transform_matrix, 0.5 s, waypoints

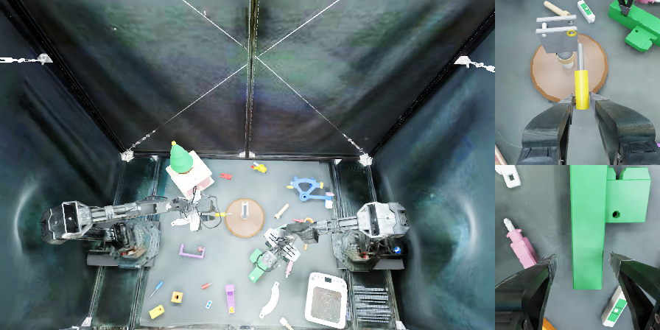R -36 -124 54, -19 15 -97, 66 75 -2, 55. L 92 123 157, 4 -75 -66, -100 -2 -4, 13. Camera -217 19 1256, 44 -1 -90, 1 -100 2
right matrix: -0.723 0.663 -0.193 -0.036 0.648 0.748 0.146 -0.124 0.241 -0.020 -0.970 0.054; gripper: 0.055
left matrix: -0.018 -0.999 0.044 0.092 -0.662 -0.021 -0.749 0.123 0.749 -0.043 -0.661 0.157; gripper: 0.013

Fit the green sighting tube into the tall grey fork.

right matrix: -0.723 0.663 -0.193 -0.036 0.647 0.748 0.148 -0.124 0.243 -0.018 -0.970 0.055; gripper: 0.054
left matrix: 0.012 -0.998 0.065 0.106 -0.642 -0.058 -0.764 0.116 0.766 -0.033 -0.641 0.164; gripper: 0.000
